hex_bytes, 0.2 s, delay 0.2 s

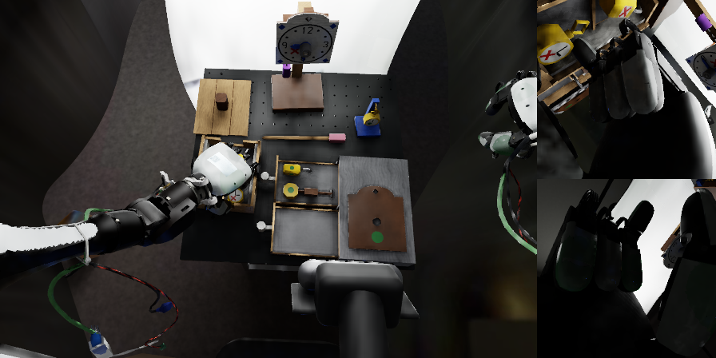R 385 552 319, -49 77 42, -24 34 -91, 30, tips 40 99 68, 43 47 77, 23 76 1, 39 72 -12, 53 71 -25. L -72 738 252, 46 85 -25, 60 -10 79, 34, tips 33 -102 76, 36 -46 84, 15 -76 10, 30 -76 -4, 44 -76 -15. Camera 784, 0 93 36, 100 0 0

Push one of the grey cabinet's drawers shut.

65197C98E6E08A16CDBB780080080080080080080080080080080080080080080080C8087F48078217F87E6800800800800800800800800800800800800800800800
